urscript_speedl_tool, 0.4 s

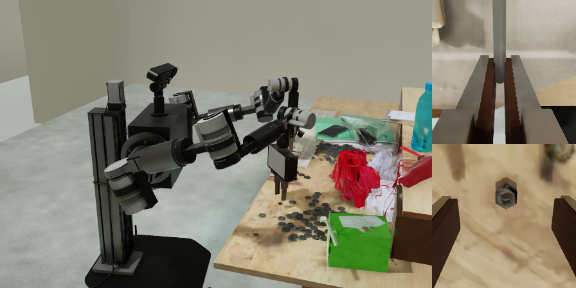R 228 761 1570, 0 100 0, 32 0 -95, 42. L 325 760 2006, 0 100 0, -34 0 -94, 4. Base. Head -18 22. Camera 802, 0 34 94, 100 0 0

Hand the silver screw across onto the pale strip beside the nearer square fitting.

speedl(in_tool([0.000, 0.000, 0.017, -0.01, 0.00, 0.04]), a=5) # right
rq_move(189) # right
speedl(in_tool([-0.001, 0.001, 0.022, 0.00, 0.00, 0.01]), a=5) # left
rq_move(255) # left
set_base([0.000, 0.000, 0.000])
set_head([0.00, 0.00])
